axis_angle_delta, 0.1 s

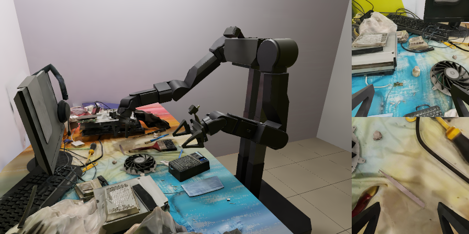R 631 -133 71, 34 42 -85, 66 -74 -10, 75. L 444 230 180, 94 0 -35, 0 -100 2, 99. Camera 719 936 548, -32 -88 -34, -94 34 0

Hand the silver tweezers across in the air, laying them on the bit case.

right position: 0.4 0.8 -0.6; rotation: -0.17 0.62 0.76 2.0; gripper: 7.6
